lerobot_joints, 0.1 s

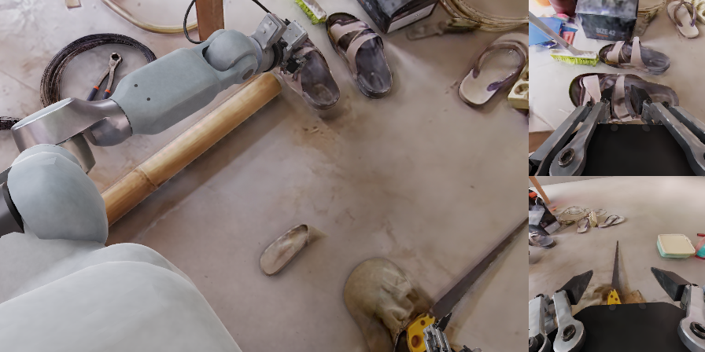R joints -91 66 21 115 21 -25 9, 418 -209 229, 81 12 -58, 14 -99 0, 101. L joints 57 -53 -21 -68 -37 28 2, 570 456 126, 68 4 -73, 6 -100 0, 30. Camera 118 12 1202, 18 23 -96, 80 -60 0
{"right_j1.pos": -91.1, "right_j2.pos": 66.0, "right_j3.pos": 21.2, "right_j4.pos": 114.8, "right_j5.pos": 21.4, "right_j6.pos": -25.2, "right_j7.pos": 9.3, "right_grip.pos": 100, "left_j1.pos": 57.2, "left_j2.pos": -53.3, "left_j3.pos": -20.7, "left_j4.pos": -68.1, "left_j5.pos": -37.0, "left_j6.pos": 28.3, "left_j7.pos": 2.5, "left_grip.pos": 30}

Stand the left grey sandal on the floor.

{"right_j1.pos": -91.1, "right_j2.pos": 66.0, "right_j3.pos": 21.2, "right_j4.pos": 114.8, "right_j5.pos": 21.4, "right_j6.pos": -25.2, "right_j7.pos": 9.3, "right_grip.pos": 100, "left_j1.pos": 62.4, "left_j2.pos": -51.0, "left_j3.pos": -24.7, "left_j4.pos": -78.6, "left_j5.pos": -39.5, "left_j6.pos": 32.9, "left_j7.pos": -0.3, "left_grip.pos": 0}
